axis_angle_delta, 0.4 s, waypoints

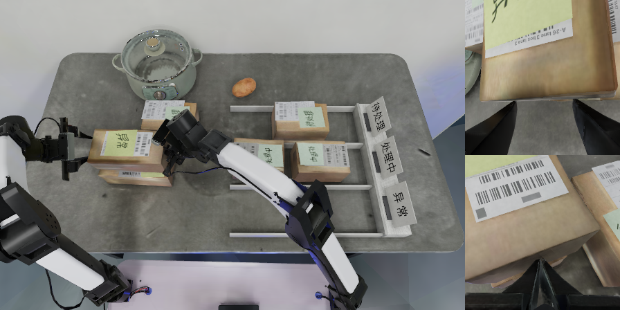R 362 188 141, 27 60 -75, 91 -41 0, 0. L 369 414 135, 44 -52 -74, -86 0 -51, 50. Camera -15 0 902, 44 1 -90, 3 -100 0

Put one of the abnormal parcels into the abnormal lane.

right position: -1.4 1.9 2.5; rotation: 0.73 0.08 0.68 5.2
left position: -0.1 -2.2 2.1; rotation: -0.96 -0.03 -0.28 5.4; gripper: 5.0
